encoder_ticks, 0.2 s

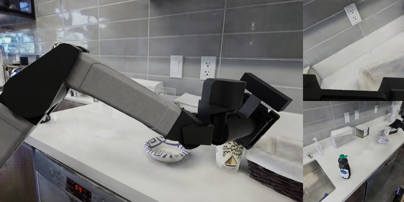R joints -35 130 100 26 -30 26, 581 -289 126, 99 -10 -5, -11 -88 -46, 33. Camera 70 -452 304, 68 70 -22, 72 -69 2
1646,3528,3187,2348,1710,2338,33

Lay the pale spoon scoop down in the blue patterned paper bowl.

1646,3528,3187,2348,1710,2338,0
